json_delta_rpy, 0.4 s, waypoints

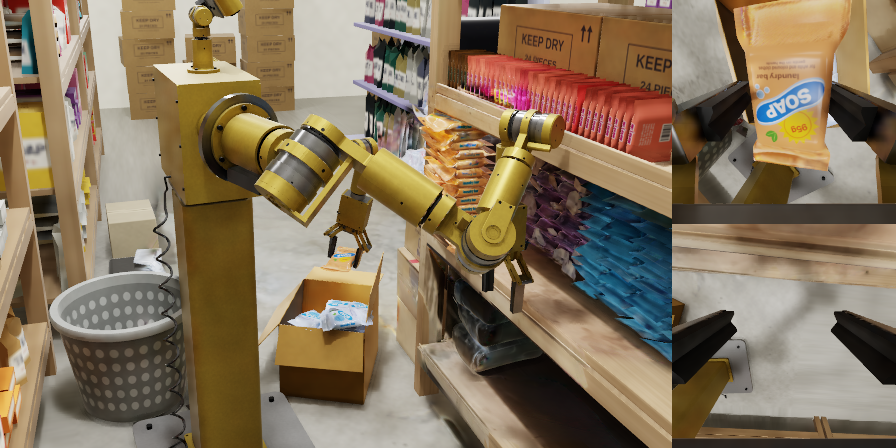R 437 -472 21, 3 0 -100, -3 -100 0, 91. L 375 226 -146, -7 28 -96, 70 -67 -25, 70. Camera -385 -1592 687, 35 87 -34, 93 -38 0

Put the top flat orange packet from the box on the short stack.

{"right": {"position": {"x": 0.3, "y": 0.1, "z": 0.4}, "rotation": {"roll": 0.1, "pitch": 0.0, "yaw": 0.0}}, "left": {"position": {"x": -6.3, "y": -65.7, "z": 39.9}, "rotation": {"roll": 0.0, "pitch": -0.1, "yaw": 13.1}, "grip": 0.33}}
